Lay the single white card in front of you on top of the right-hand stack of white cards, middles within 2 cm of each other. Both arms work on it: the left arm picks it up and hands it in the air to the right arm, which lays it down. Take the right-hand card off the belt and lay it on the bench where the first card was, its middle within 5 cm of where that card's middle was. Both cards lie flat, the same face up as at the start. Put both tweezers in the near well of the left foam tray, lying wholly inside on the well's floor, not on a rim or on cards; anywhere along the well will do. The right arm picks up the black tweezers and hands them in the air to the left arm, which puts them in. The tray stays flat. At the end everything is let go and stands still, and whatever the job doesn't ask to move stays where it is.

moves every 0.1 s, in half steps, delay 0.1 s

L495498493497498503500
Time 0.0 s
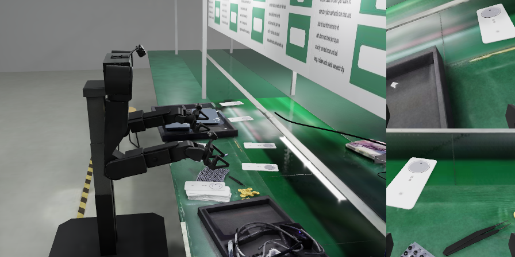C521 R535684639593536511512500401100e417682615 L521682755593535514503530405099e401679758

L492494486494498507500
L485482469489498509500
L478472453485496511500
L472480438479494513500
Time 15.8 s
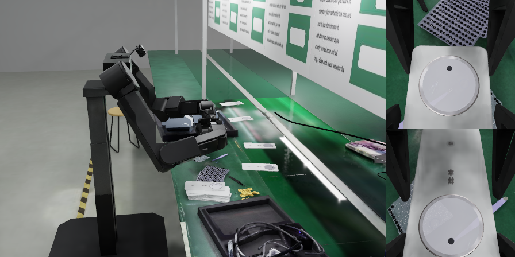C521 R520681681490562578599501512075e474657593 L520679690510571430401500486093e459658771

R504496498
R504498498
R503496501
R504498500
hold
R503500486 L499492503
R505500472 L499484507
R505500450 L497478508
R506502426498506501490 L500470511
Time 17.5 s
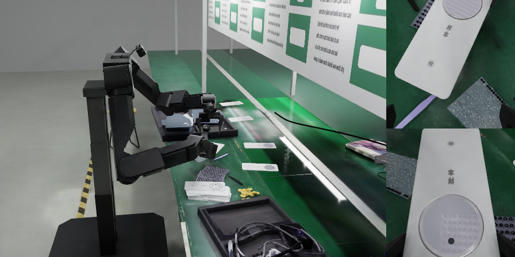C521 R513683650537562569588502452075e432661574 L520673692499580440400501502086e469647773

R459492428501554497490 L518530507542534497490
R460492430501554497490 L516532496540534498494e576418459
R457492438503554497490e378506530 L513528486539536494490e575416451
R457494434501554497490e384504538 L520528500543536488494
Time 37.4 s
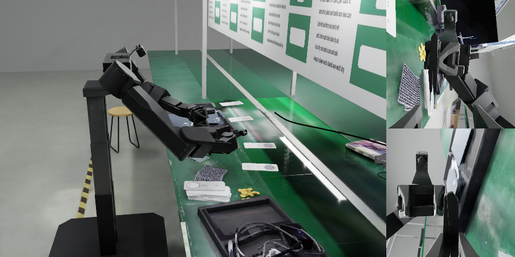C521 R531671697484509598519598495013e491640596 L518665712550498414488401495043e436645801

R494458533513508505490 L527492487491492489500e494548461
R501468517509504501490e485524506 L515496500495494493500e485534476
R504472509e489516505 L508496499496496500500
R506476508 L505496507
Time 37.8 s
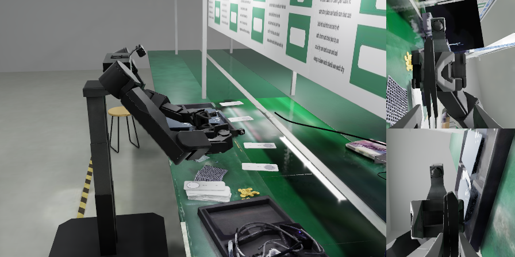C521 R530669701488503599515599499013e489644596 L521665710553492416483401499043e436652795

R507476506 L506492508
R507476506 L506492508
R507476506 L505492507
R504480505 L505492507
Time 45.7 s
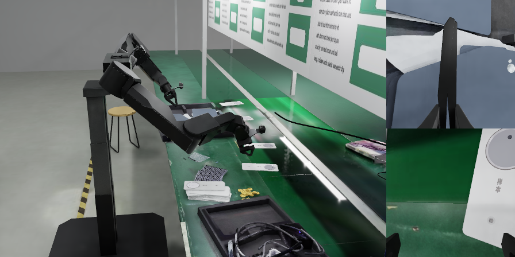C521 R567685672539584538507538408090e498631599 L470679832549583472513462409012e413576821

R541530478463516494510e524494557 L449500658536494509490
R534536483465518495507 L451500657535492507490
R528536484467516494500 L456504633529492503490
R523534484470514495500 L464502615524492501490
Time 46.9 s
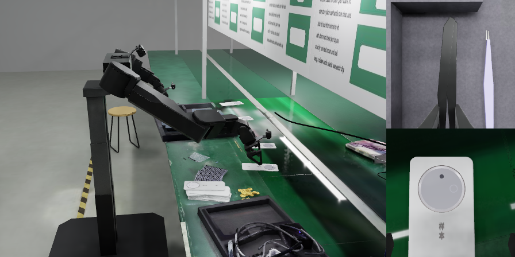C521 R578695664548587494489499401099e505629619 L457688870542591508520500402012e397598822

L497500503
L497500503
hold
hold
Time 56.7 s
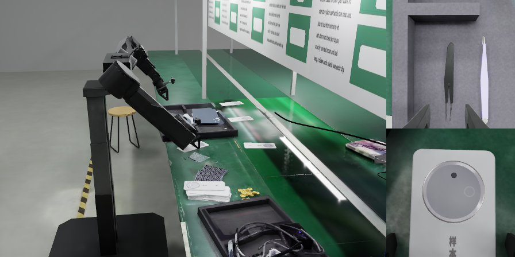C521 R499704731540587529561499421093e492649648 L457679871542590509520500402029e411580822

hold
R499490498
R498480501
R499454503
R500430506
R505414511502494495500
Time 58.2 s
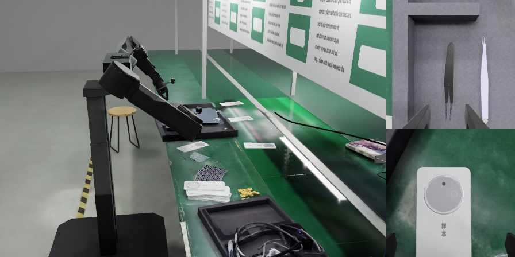C521 R501688729539588527560498420093e499640650 L457679871542590509520500402029e411580822

R494490507
R500494504
R501496502
hold
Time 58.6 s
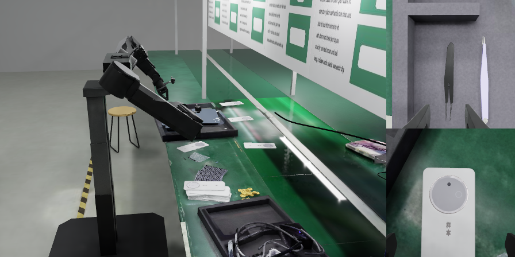C521 R500687730539587528561498420093e499639650 L457679871542590509520500402029e411580822

hold
hold
hold
hold
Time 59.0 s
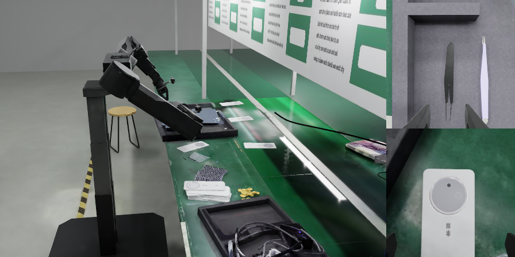C521 R500687730540587528561498421093e499639650 L457679871542590509520500402029e411580822

hold
hold
hold
hold
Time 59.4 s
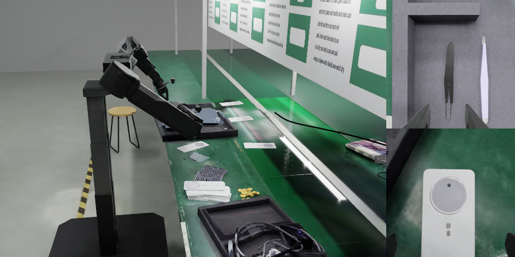C521 R500687730540587528561498421093e499639650 L457679871542590509520500402029e411580822

hold
hold
hold
hold
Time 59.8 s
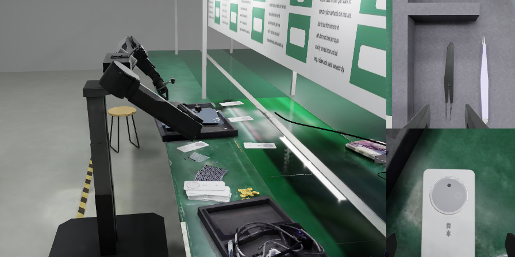C521 R500687730540587528561498421093e499639650 L457679871542590509520500402029e411580822

done
